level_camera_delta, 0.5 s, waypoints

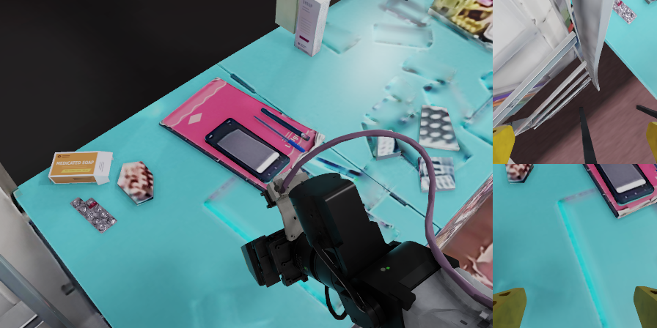R 50 559 304, -35 71 61, 88 3 48, 77. L -397 391 179, -2 90 43, 100 -1 6, 94. Camera 698, 0 79 61, 100 0 0

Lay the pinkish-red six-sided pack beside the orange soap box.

R602502426486515492501 L500500500
